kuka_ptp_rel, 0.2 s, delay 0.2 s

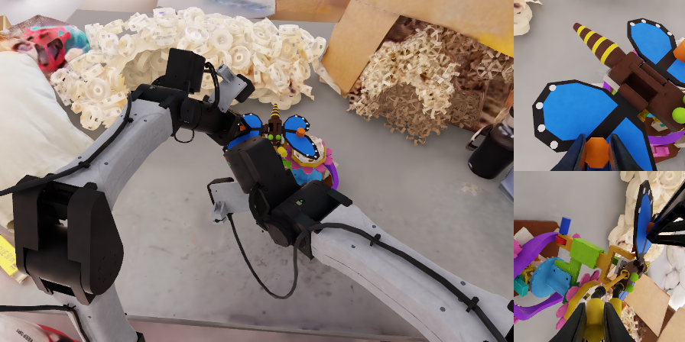R joints 49 85 73 -31 30 -79, 332 25 243, 80 16 -58, 51 35 79, 12. L joints -7 103 93 -38 30 21, 462 88 231, 52 -56 -65, -67 -74 11, 17. Camera -66 -12 752, 62 8 -78, 13 -99 0

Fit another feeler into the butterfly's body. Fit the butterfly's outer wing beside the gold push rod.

R: GRIP(0.0)
L: PTP_REL {A1 -0.33, A2 0.00, A3 0.00, A4 0.13, A5 -0.27, A6 -0.31}
L: GRIP(13.2)
